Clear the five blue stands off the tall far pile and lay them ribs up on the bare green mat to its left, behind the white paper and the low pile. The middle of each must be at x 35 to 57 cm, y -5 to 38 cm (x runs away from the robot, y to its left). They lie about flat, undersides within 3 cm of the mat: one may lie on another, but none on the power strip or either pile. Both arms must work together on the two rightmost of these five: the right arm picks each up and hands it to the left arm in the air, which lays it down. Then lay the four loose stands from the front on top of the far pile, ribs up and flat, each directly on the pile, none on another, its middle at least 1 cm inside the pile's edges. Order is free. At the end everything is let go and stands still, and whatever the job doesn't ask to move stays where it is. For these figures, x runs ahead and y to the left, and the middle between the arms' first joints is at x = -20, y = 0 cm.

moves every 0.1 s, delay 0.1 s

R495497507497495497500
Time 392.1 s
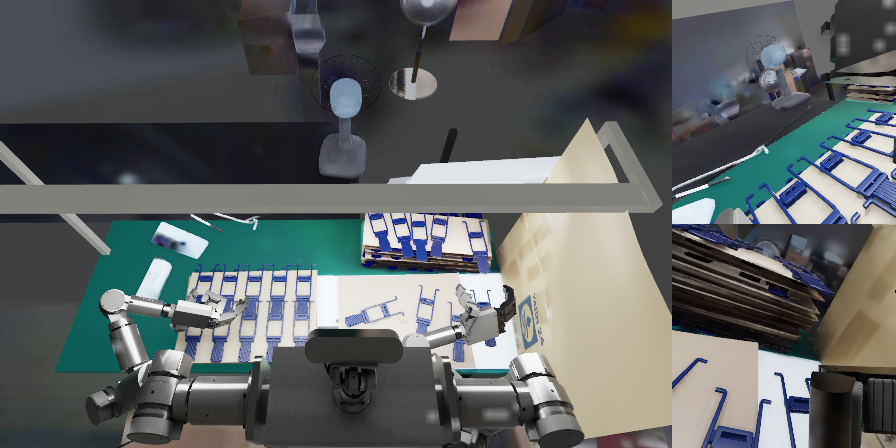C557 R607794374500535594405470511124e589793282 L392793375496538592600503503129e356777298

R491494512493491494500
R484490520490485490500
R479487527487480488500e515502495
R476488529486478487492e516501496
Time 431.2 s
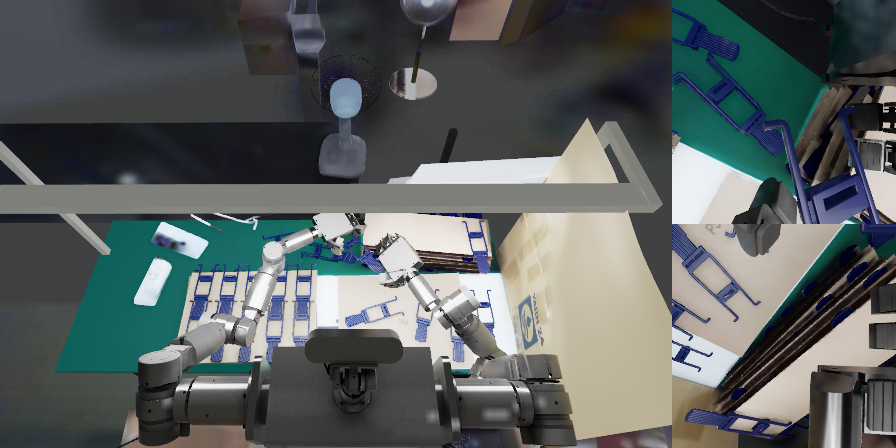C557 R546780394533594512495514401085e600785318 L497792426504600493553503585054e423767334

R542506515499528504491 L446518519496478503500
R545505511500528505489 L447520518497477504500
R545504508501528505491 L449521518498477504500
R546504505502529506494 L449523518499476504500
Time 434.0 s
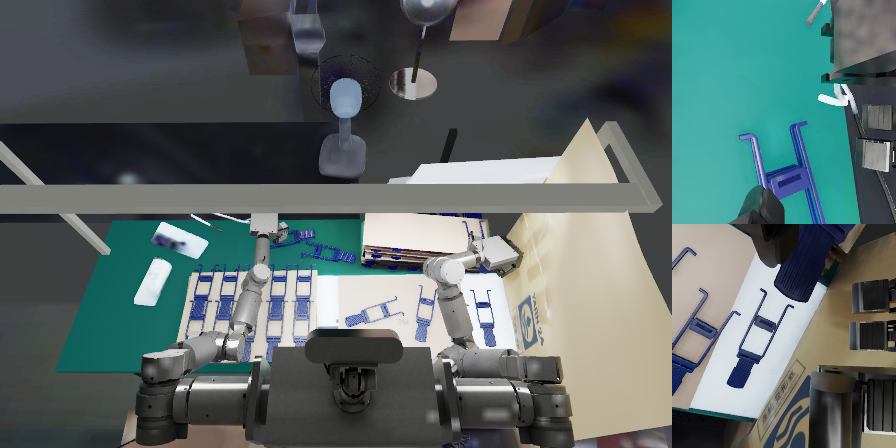C557 R619786398504600499401504516055e580779322 L427818451499600497451502587075e415776327

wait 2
R500506500
R499512500
R498518499
R498521499500501499500
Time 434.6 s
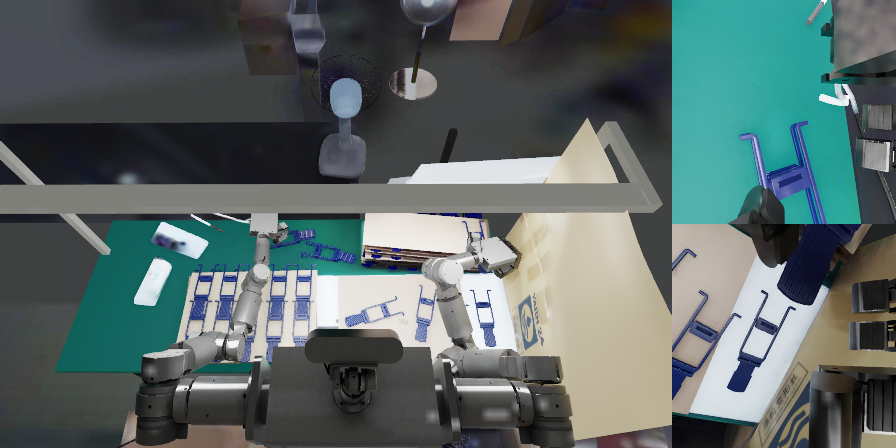C557 R619789398504600500401504516055e580779321 L427818451499600497451502587075e415776327

R499518500
R500513500
R501509501500500500487
R501507502500500500487
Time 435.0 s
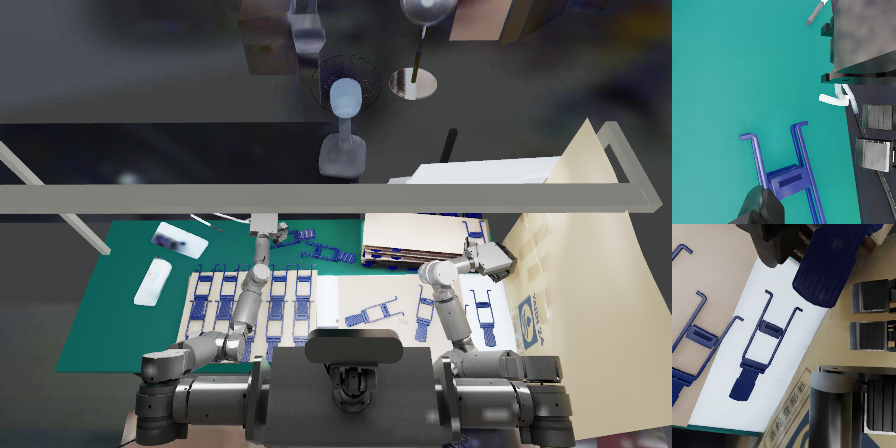C557 R618796398504600500402504517046e581780319 L427818451499600497451502587075e415776327

R501504501500500500492
R501502500500500500485
hold
hold
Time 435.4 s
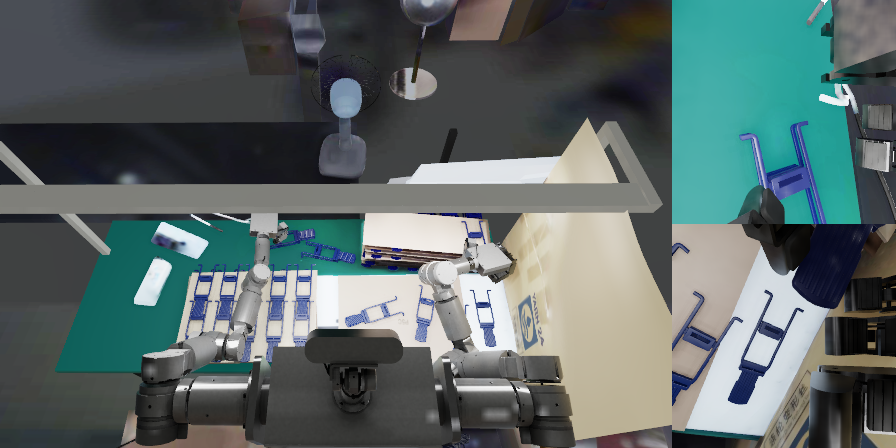C557 R619797398504600500402504517028e581781319 L427818451499600497451502587075e415776327

hold
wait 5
R499495500 L511495498500503500500
R499489499 L523490495501506500500
R489485500500496501500 L538482492502510498500
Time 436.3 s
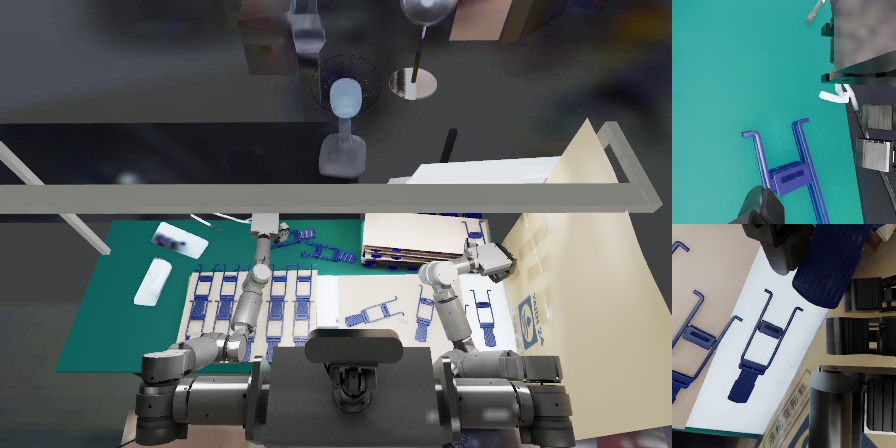C557 R619796398505600499402505517029e581781319 L429817451499600497453502588075e416776326

R478483502501491501500 L548477489502514498500
R461488505502485500500 L553475488503514498500
R448492508503481500500 L553474488503514498500
R442495508501479501500 L553472487502514498500
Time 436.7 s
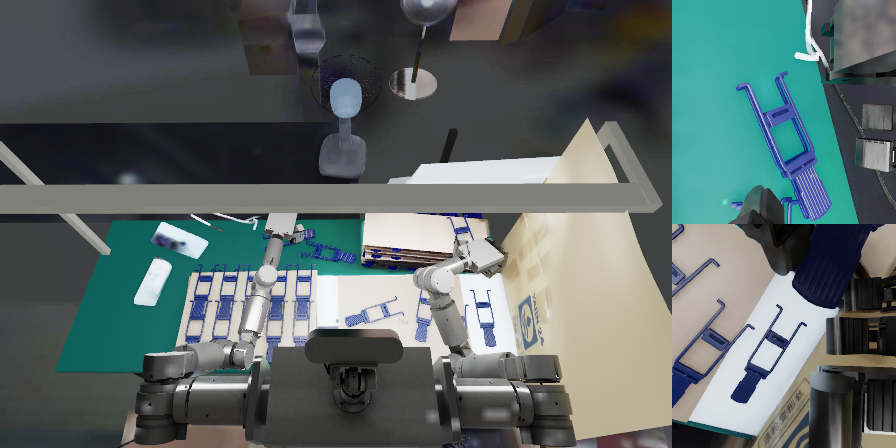C557 R606790400504600502400504501029e578782316 L449807446501600501471499596075e423778322

R440497508500478500500 L553472486502514498500
R439498507500477500500 L553472486502513499500
R440500506499477500500e500502497 L552472485502513500500
R439500506499478499500e501501501 L553472484501514499500
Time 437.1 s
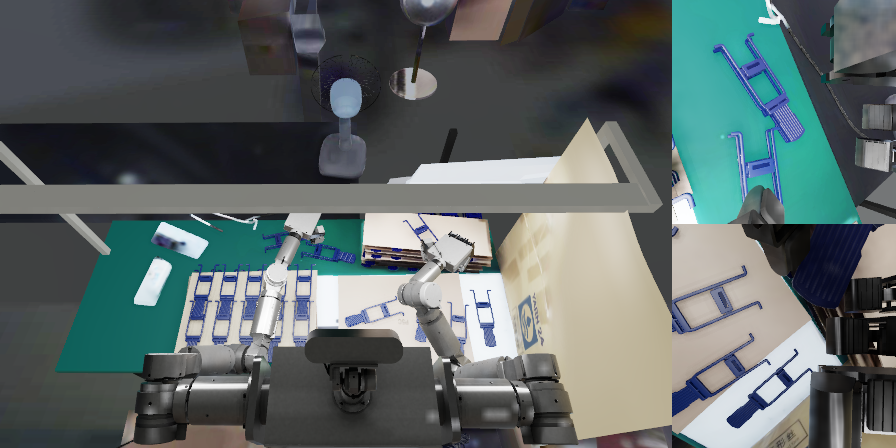C557 R580789403503600504405504468029e575783312 L472795440503600504491496600075e433775319

R440500505499478498500 L552473484501514500500
R441499505499478499500 L553475483500514501500
R442499504500478499500 L553476482500514502500
R457498503501484499500 L548479483500513502500
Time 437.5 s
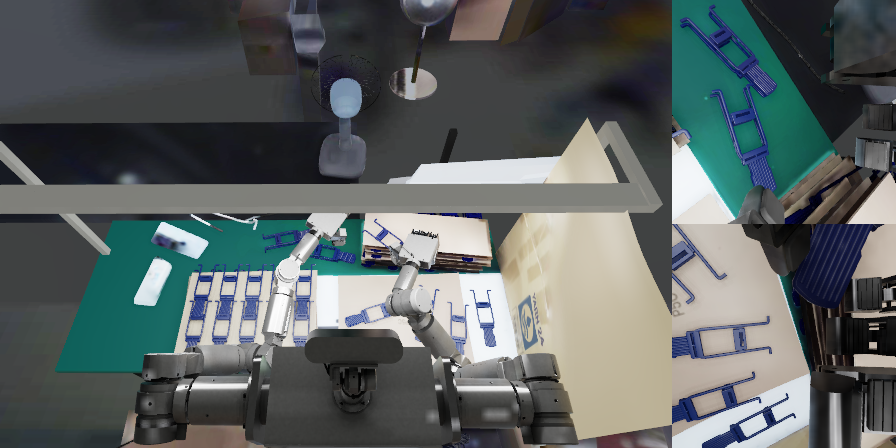C557 R555789406504600503421505439029e575783312 L494784432502600504512496599075e442769318

R471498502501490499500 L542483485499512502500
R486499501500495500500 L525489491499507501500
R496500500 L511494497500503501500
L503499499e493502505
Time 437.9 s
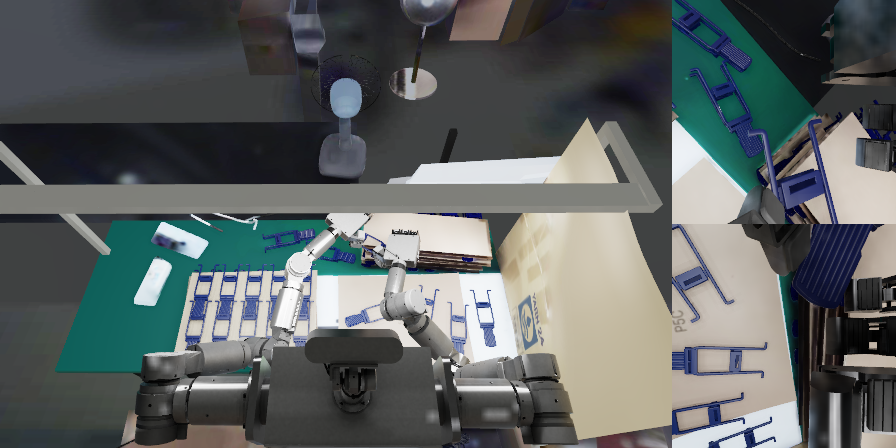C557 R544789406504600504430506428029e574783312 L509778427501600502526497596075e447763320

Re496500496 Le492504504
Re496500496
hold
hold
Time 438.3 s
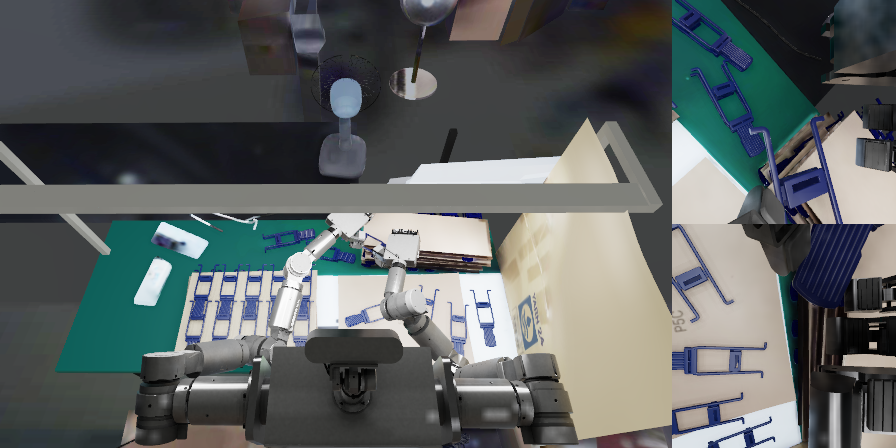C557 R544788406504600504431506428028e573783312 L509779427500600502527498596075e446764320

hold
L499506500
L498512500
L497516499
L497518499
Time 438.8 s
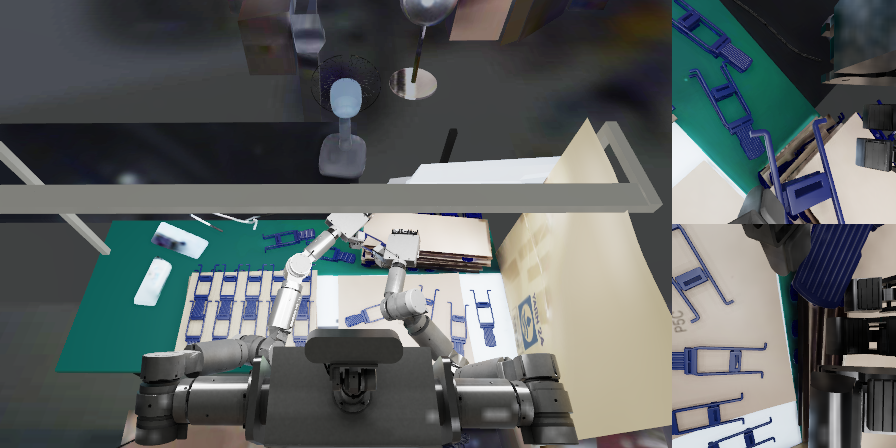C557 R544788406504600504431506428028e573783312 L509781427500600503527497596075e444765321

L499515499
L501511499
L502507500499501500485
L502504500499501500485
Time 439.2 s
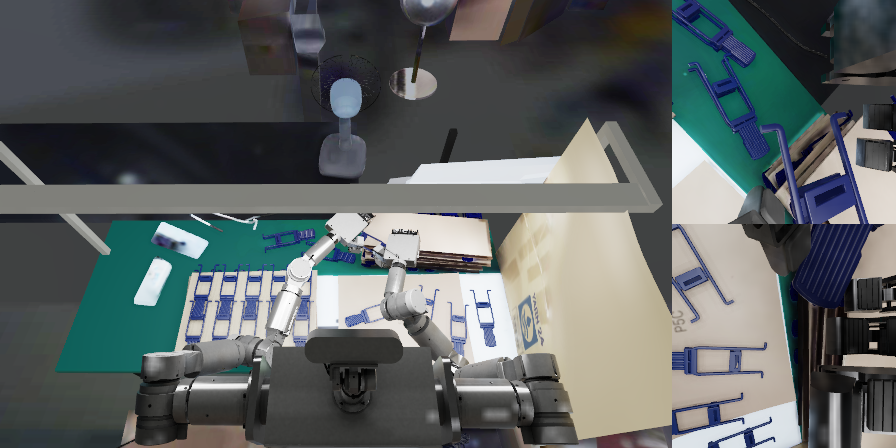C557 R544788406504600504431506428028e573783312 L508787427500600502527498596068e441768321

L502502500500500500489
L501502500500500500487
L501501500500500500492
L501500500500500500492
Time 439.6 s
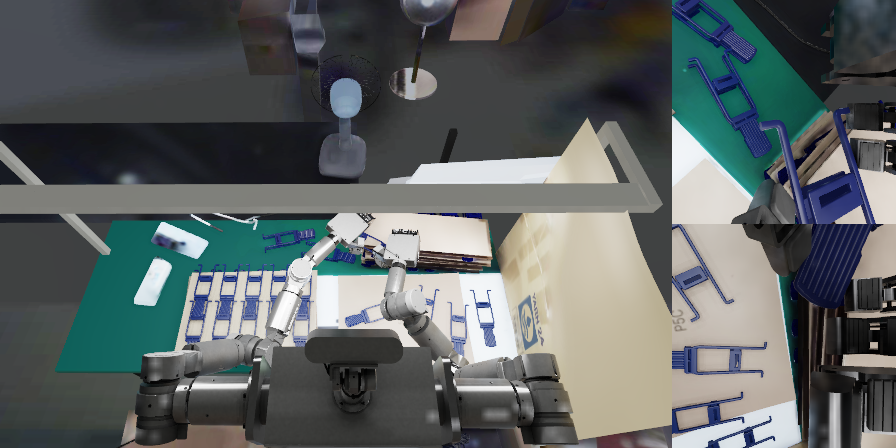C557 R544788406504600504431506428028e573783312 L509789426500600502527498596056e441768321

L500500500500500500492
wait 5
R500500500500500500514
R500499500500500500514
R501498500500500500520
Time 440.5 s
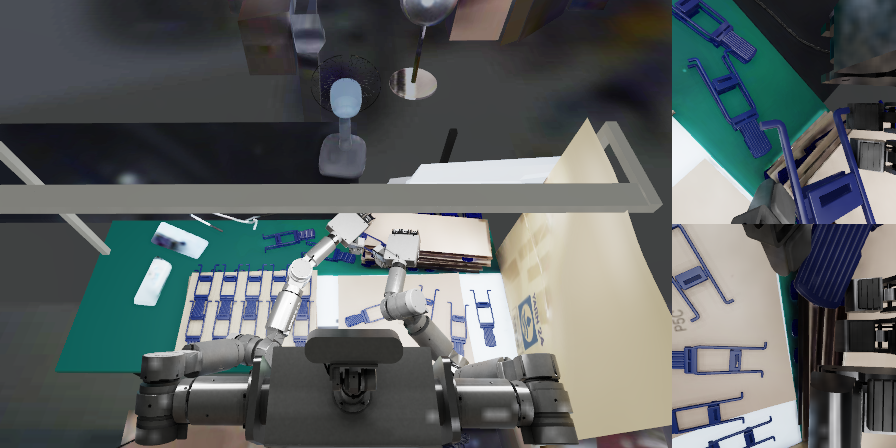C557 R544788406504600504430506428035e573783312 L509789426500600502527498596055e441768321

R501497500500500500517
R505493496500500499513 L496501501500499499490
R509489493500499499507 L492501502500497499490
R515501483499496500514 L475505508499491496490
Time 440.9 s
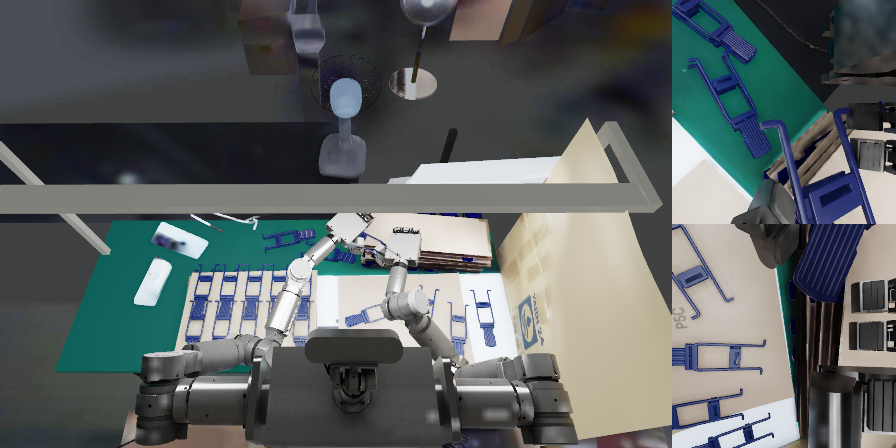C557 R545785405504600505431507428055e574783310 L508788427500600502526498596055e440768321

R521514474497493500512e523519472 L459509512498486494490
R525529466497492498523e534523459 L447514515497482494490
R526539463498491498519 L444516517497481495490
R527545461498493495528 L443519518497482496490
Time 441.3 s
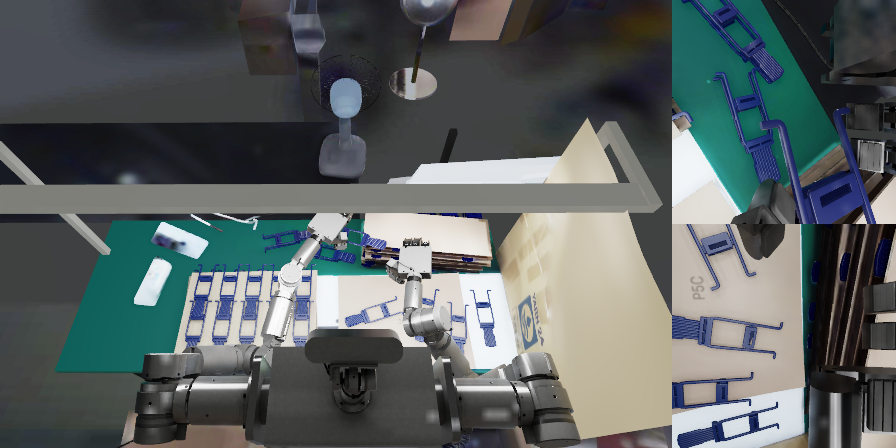C557 R555793394505600502438505421080e585790299 L490792433508600500505499600055e438772317

R527546461499495493521e541509445 L443521518498483497490
R523545459498497491509e526503442 L443524518498484499490
R521545457497499489500 L444526517498484501490e474508509
R515540456495501486500 L445528516499486503490
